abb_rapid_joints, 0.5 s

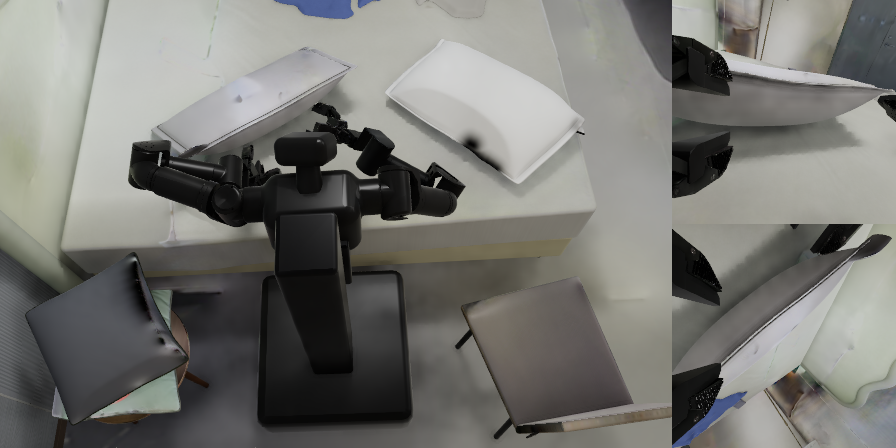R joints -25 -38 45 -140 7 51 20, 459 28 267, 65 66 -37, 70 -34 63, 67. L joints 73 113 35 -153 61 51 72, 373 230 193, 90 -5 -44, -44 -28 -86, 45. Camera -817 -131 1953, 46 4 -89, -3 -100 -6
T_ROB_R: MoveAbsJ [-24.8,-38.4,45.4,-140.4,7.1,50.8,20.2], vmax, fine, tool0;
T_ROB_R: g_MoveTo 67.4;
T_ROB_L: MoveAbsJ [73.1,113.4,35.4,-153.0,61.3,50.9,72.3], vmax, fine, tool0;
T_ROB_L: g_MoveTo 45.0;

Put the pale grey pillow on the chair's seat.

T_ROB_R: MoveAbsJ [-34.7,-38.0,54.2,-135.8,12.4,47.9,26.0], vmax, fine, tool0;
T_ROB_R: g_MoveTo 60.3;
T_ROB_L: MoveAbsJ [63.2,98.2,10.8,-155.7,31.2,48.3,57.6], vmax, fine, tool0;
T_ROB_L: g_MoveTo 45.4;
